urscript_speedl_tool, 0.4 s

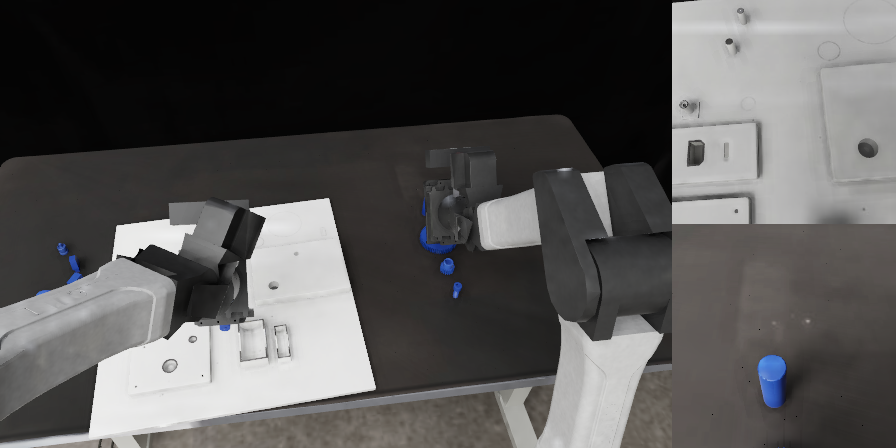R 174 680 617, -10 62 77, 99 1 12, 30. L -156 617 415, -13 75 65, 99 6 12, 11. Camera 707, 0 73 68, 100 1 0

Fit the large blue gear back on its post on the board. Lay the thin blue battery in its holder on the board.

speedl(in_tool([0.000, 0.000, 0.000, 0.00, 0.00, 0.00]), a=5) # right
rq_move(255) # right
speedl(in_tool([-0.016, 0.131, -0.021, 0.04, -0.03, 0.03]), a=5) # left
rq_move(255) # left
